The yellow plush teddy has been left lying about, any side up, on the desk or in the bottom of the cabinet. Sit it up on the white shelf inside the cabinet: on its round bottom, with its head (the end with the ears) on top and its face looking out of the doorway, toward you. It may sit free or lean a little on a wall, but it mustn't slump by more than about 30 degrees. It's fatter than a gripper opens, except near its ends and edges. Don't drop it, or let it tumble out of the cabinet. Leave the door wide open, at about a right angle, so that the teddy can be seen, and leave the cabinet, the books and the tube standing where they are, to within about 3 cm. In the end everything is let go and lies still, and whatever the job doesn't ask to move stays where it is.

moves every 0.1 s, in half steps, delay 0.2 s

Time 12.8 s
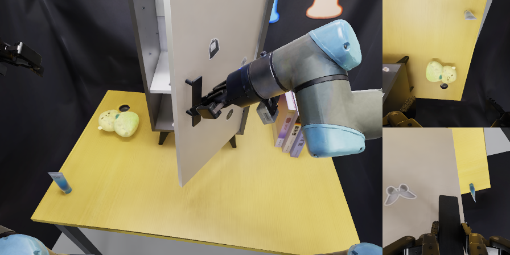C546 R503599359433567532455496411031 L399585376502588548400500504087

R526502483508492494490
R526502483503484500490
R526502483495480506490
R528502482492480509490
R529502483500486506490
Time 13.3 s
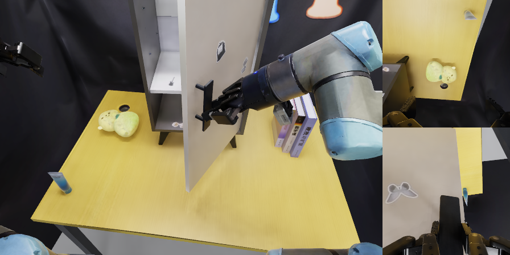C546 R509599355430567526465500406031 L399585376502588548400500504087

R531502485511488500490
R529502486514486497490
R528500485504482501490
R528500485492482506490
R529498489490484507490
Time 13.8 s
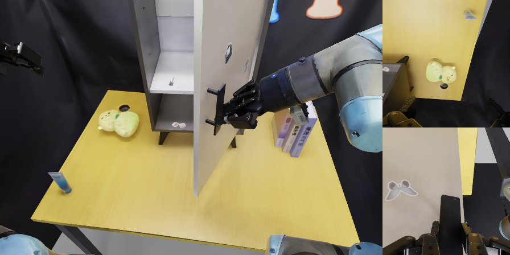C546 R516599351426565520476503403031 L399585376502588548400500504087

R531498493499486504490
R532500494511484500490
R532500492513484498490
R532500486504484501490
R532498483496482504490
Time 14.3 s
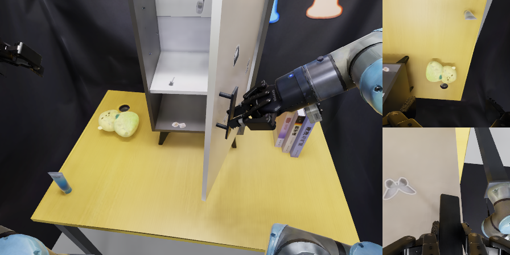C546 R522599349422562510488500401031 L399585376502588548400500504087

R530498482492478506490
R529498489494480503490
R532502497499484501490
R533504500501488501490
R535504500504488501490
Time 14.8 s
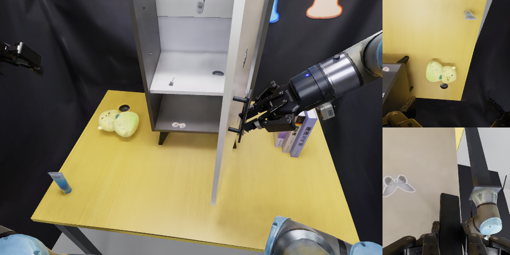C546 R529598346420561498503501400030 L399585376502588548400500504087

R500500500500500500490
R500500500
R503498500
R501492493
R500492494
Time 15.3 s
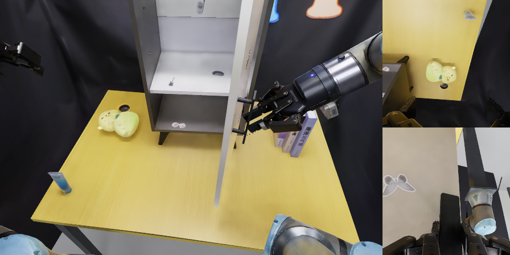C546 R531598345420560495507501400030 L399585376502588548400500504087

R497492497
R500490497
R487492499
R480490501
R482490502
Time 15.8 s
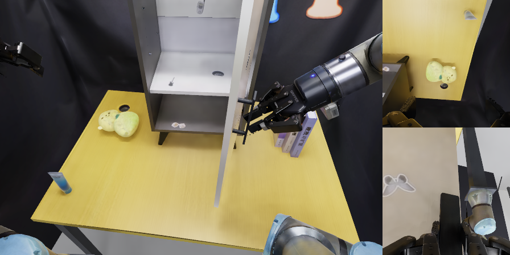C546 R531598344420560495507501400030 L399585376502588548400500504087

R476492505
R465490508
R471492508
R486494503
R482492505
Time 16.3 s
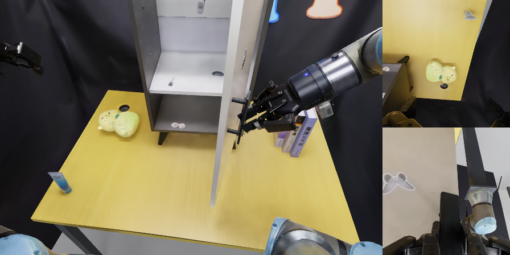C546 R529598344420560495507501400030 L399585376502588548400500504087

R482494505
R499496501
R499496501
R497496503
R499496501
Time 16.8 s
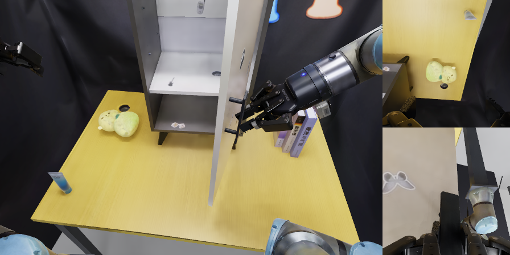C546 R527598345420560495507501400030 L399585376502588548400500504087

R499496501
R499496501
R499496501
R507494501500496500490
R515494498501494501490
R521494498501492501490
R521494498503494500490
R514494499
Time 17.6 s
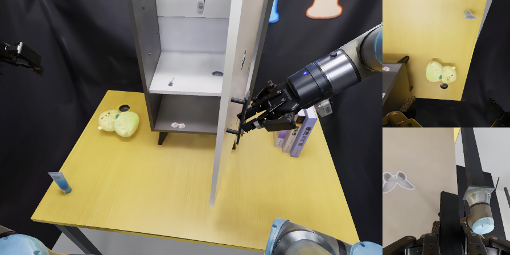C546 R528598344421560492510501400029 L399585376502588548400500504087

R500500500500500500490
R500500500500500500490
R508496497
R504498498
hold
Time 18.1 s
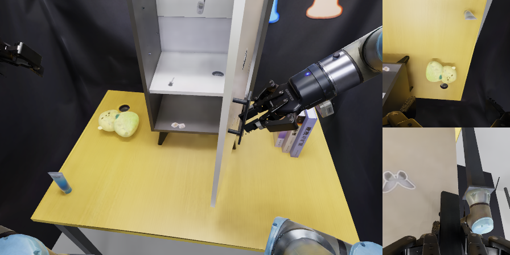C546 R529598344420560492510501401030 L399585376502588548400500504087

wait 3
R503498500
R504498498500498500490
R510498498
R513498495500492500490
R515498495500490500490
R514498497501488499490
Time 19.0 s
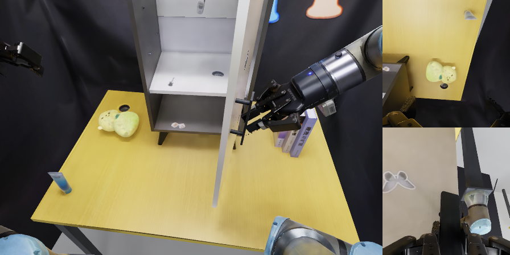C546 R530598344421561491512501401030 L399585376502588548400500504087

R514498497501496499490
R514498497501504501490
R514498497497506503490
R514500497497494500490
R514500497499486499490
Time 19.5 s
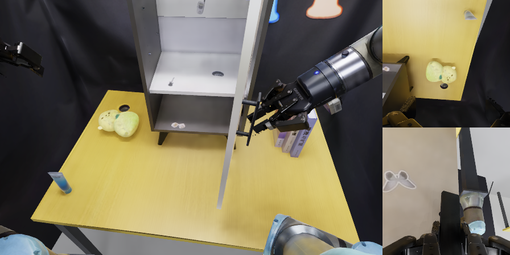C546 R534597343421561489515502401030 L399585376502588548400500504087

R515500495508486497490
R515496495508498500490
R514494494504504501490
R514494494493502502490
R500500500500500500490
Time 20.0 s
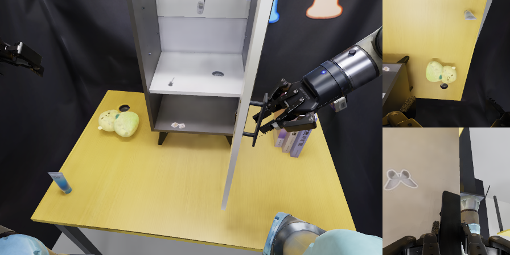C546 R537597343422562487521505402030 L399585376502588548400500504087

R500500500
R489502503
R492500503
hold
hold
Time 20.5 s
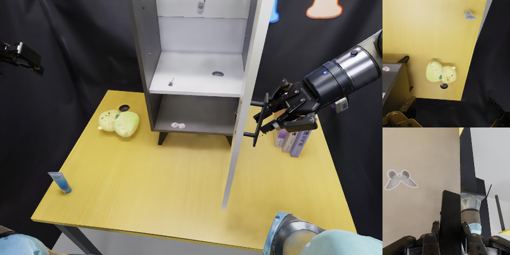C546 R537597343422561488520505402030 L399585376502588548400500504087

R501500501500498500514
R501500501500498500508
R501500501500498500508
hold
hold
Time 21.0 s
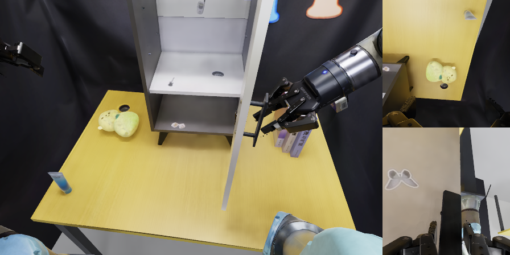C546 R537597343422561487520506402038 L399585376502588548400500504087

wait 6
R501500501
R503500500
R506500500
R507498498500498500500
R506498500
R506500500
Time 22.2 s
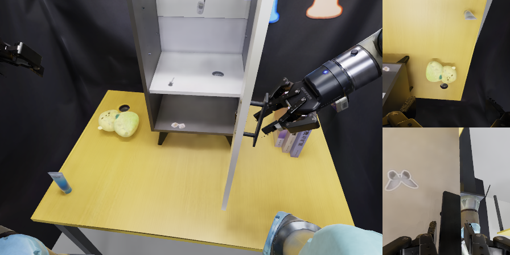C546 R538597343422561487521505402038 L399585376502588548400500504087

R506500500500498500500
R506500500
R506500500
R506500500500498500500
R507500498
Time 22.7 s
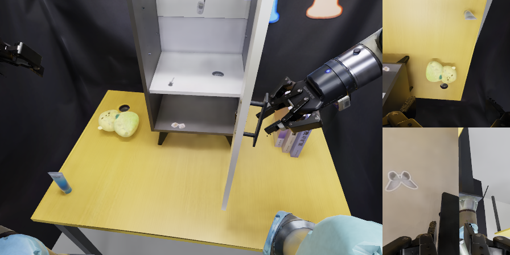C546 R539597343423562485523505403038 L399585376502588548400500504087

R506500500
R506500500500498500500
R504500501
R506500500
R506500500
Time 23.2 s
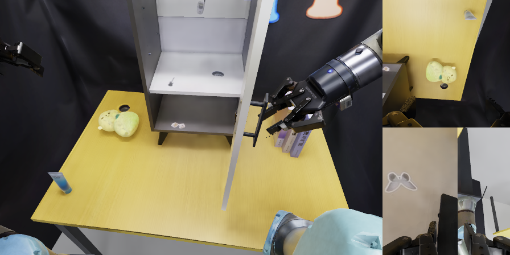C546 R540597343423562484524506403038 L399585376502588548400500504087

R506500500500498500500
R506500500
R506500500
R506500500500498500500
R506500500
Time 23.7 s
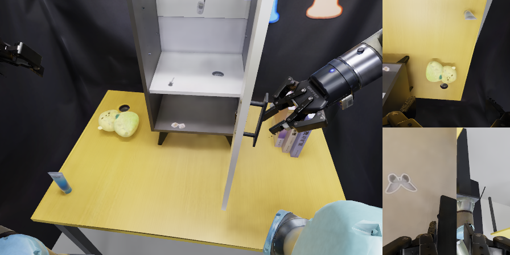C546 R541597342423562483525506403038 L399585376502588548400500504087

R506500500499496501500
R506500500
R506500500
R506500500
R506500500500498500500
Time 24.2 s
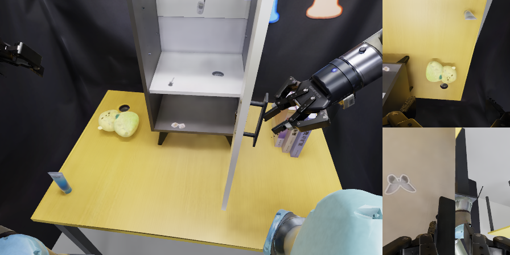C546 R543597342423561482527505404038 L399585376502588548400500504087

R506500500
R506500500
R506500500
R506500500500498500500
R506500500
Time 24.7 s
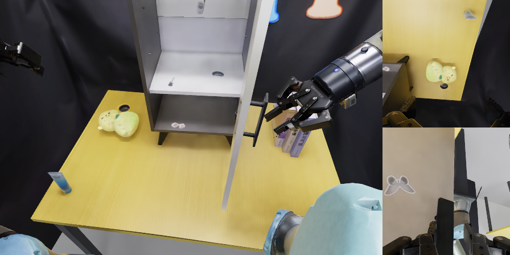C546 R544597342423561481528505404038 L399585376502588548400500504087

R506500500
R506500500500498500500
R506500500
R506500500
R506500500500498500500
